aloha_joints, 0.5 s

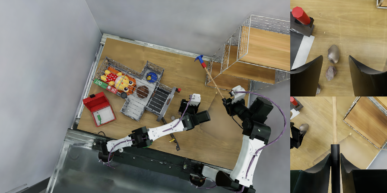R joints -6 94 103 -60 -26 -39, 403 -296 274, 62 37 -70, 62 -78 13, 18. L joints -60 144 135 -50 -46 -51, 386 -133 94, 80 7 -60, 9 -100 1, 54. Camera 172 93 1117, 19 4 -98, 23 -97 0
[-1.041, 2.513, 2.353, -0.870, -0.810, -0.883, 0.66, -0.109, 1.634, 1.797, -1.042, -0.457, -0.682, 0.22]

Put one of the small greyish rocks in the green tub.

[-1.030, 2.538, 2.329, -0.833, -0.835, -0.877, 0.68, -0.109, 1.634, 1.797, -1.042, -0.457, -0.682, 0.00]
